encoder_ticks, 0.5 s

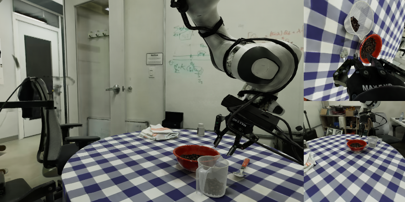R joints -31 45 8 -86 20 117 -40, 628 -186 90, -4 45 -89, -8 89 45, 41. Camera 40 -391 294, 75 65 -8, 66 -76 0
1699,2562,2139,1065,2272,3374,1597,41

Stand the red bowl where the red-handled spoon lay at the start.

1715,2600,2145,1048,2277,3437,1594,40
